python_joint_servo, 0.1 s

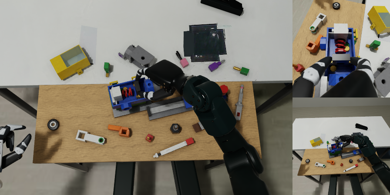R joints -51 -10 19 7 -40 19 51, 478 67 151, -14 70 -70, 97 25 5, 31, tips 8 70 188, 24 121 186, 7 87 132, -14 98 127, -34 112 121. L joints 14 77 -22 -20 -1 -20 57, 324 351 228, 57 -82 0, 69 47 55, 17, tips 11 105 180, 1 132 194, 15 94 146, 37 102 140, 57 114 131. Camera 180 39 1017, 29 0 -96, 1 -100 0
right.servo_j([-0.888, -0.173, 0.339, 0.114, -0.706, 0.331, 0.891])
right.gripper.move(0.031)
right.move_thumb(0.008, 0.070, 0.188)
right.move_index(0.024, 0.121, 0.186)
right.move_middle(0.007, 0.087, 0.132)
right.move_ring(-0.014, 0.098, 0.127)
right.move_little(-0.034, 0.112, 0.121)
left.servo_j([0.238, 1.342, -0.376, -0.347, -0.024, -0.348, 1.000])
left.gripper.move(0.017)
left.move_thumb(0.011, 0.105, 0.180)
left.move_index(0.001, 0.132, 0.194)
left.move_middle(0.015, 0.094, 0.146)
left.move_ring(0.037, 0.102, 0.140)
left.move_little(0.057, 0.114, 0.131)

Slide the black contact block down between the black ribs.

right.servo_j([-0.875, -0.159, 0.324, 0.128, -0.720, 0.316, 0.895])
right.gripper.move(0.000)
left.gripper.move(0.020)
left.move_thumb(0.011, 0.105, 0.179)
left.move_index(0.001, 0.131, 0.194)
